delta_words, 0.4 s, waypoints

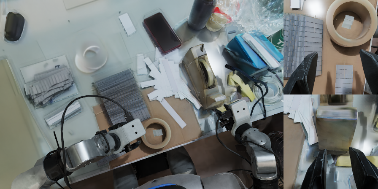R 263 775 111, -32 66 68, 92 4 39, 27. L -26 744 29, 48 84 23, 46 -2 -89, 53. Camera 837, 0 98 20, 100 0 0

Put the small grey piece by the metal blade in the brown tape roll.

R left 12 down 27 near 7 tipnear 2 cw 4 tipright 2 close 2 L left 97 up 12 near 8 tipaway 2 ccw 17 tipright 2 open 29
